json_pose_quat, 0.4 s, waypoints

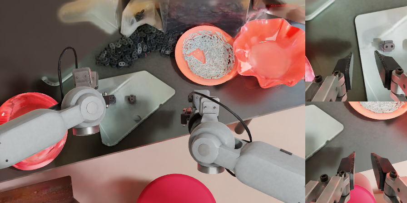R 529 -189 127, 49 -2 -87, -4 -100 0, 26. L 587 86 74, 34 2 -94, 5 -100 0, 29. Camera 147 -53 1376, 31 -2 -95, -5 -100 0
{"right": {"position": [0.529, -0.189, 0.127], "rotation": [0.006, 0.967, -0.021, 0.254], "gripper": 0.026}, "left": {"position": [0.587, 0.086, 0.074], "rotation": [0.006, -0.984, -0.027, -0.174], "gripper": 0.029}}

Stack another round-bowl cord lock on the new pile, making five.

{"right": {"rotation": [0.007, 0.967, -0.022, 0.255]}, "left": {"position": [0.541, 0.221, 0.073], "rotation": [0.035, -0.963, -0.207, -0.166]}}
